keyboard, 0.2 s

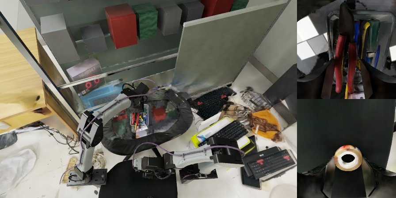R 34 986 168, -43 90 2, 4 0 100, 48. L -68 883 497, -1 93 38, 100 0 1, 46. Camera 1383, 1 83 56, 100 -1 0

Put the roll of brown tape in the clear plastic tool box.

R> a2 r1 j1 x44 L> d1 r12 x1
